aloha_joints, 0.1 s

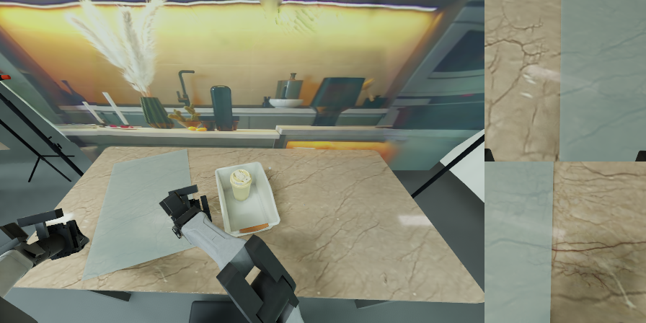R joints 48 130 101 -25 24 23, 400 143 37, 66 13 -74, 27 -96 7, 73. L joints 53 101 64 -13 26 26, 299 527 64, 69 20 -69, 29 -96 2, 36. Camera 79 -45 700, 70 2 -72, 1 -100 -1
[0.922, 1.769, 1.115, -0.223, 0.453, 0.462, 0.49, 0.837, 2.266, 1.763, -0.435, 0.414, 0.397, 0.99]

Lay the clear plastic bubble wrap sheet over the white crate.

[0.923, 1.768, 1.116, -0.222, 0.455, 0.465, 0.48, 0.840, 2.237, 1.774, -0.384, 0.402, 0.399, 1.00]
